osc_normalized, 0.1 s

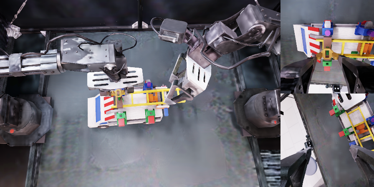R -16 -55 358, -20 55 -81, 85 -31 -42, 67. L 32 87 213, 1 1 -100, 8 -100 -1, 43. Camera -188 29 822, 34 -2 -94, -3 -100 1

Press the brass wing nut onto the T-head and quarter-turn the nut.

[-0.043, 0.028, 0.021, -0.006, -0.113, -0.013, -0.96, 0.000, 0.000, 0.000, 0.000, 0.000, 0.000, 1.00]
